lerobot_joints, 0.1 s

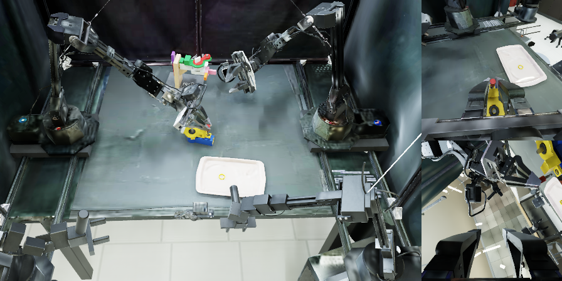R joints -45 18 36 87 96 -25, 58 -107 200, -79 62 6, -35 -36 -86, 31. L joints 5 15 35 54 -26 -37, -25 -24 95, -29 -81 -52, -94 33 1, 12. Camera -883 -16 1017, 65 -2 -76, -2 -100 0
{"right_j1.pos": -44.8, "right_j2.pos": 17.9, "right_j3.pos": 36.1, "right_j4.pos": 87.3, "right_j5.pos": 96.1, "right_j6.pos": -24.7, "right_grip.pos": 52, "left_j1.pos": 5.4, "left_j2.pos": 15.2, "left_j3.pos": 35.0, "left_j4.pos": 53.8, "left_j5.pos": -26.4, "left_j6.pos": -37.3, "left_grip.pos": 20}

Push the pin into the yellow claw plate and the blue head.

{"right_j1.pos": -44.8, "right_j2.pos": 17.9, "right_j3.pos": 36.1, "right_j4.pos": 87.3, "right_j5.pos": 96.1, "right_j6.pos": -24.7, "right_grip.pos": 53, "left_j1.pos": 5.4, "left_j2.pos": 16.1, "left_j3.pos": 35.0, "left_j4.pos": 52.1, "left_j5.pos": -27.1, "left_j6.pos": -35.3, "left_grip.pos": 0}
